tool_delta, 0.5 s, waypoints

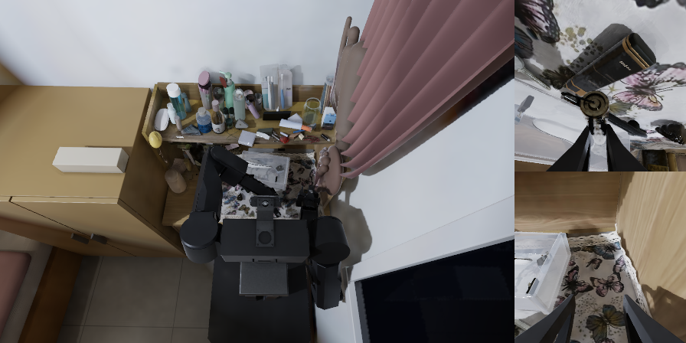R 249 1160 507, 11 36 93, 99 0 -12, 43. L 44 1255 510, -17 84 52, -83 16 -54, 13. Camera 1303, 1 89 46, 100 -1 0

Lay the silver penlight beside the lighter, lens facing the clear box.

R500499500500499500501 L549482478528499527487
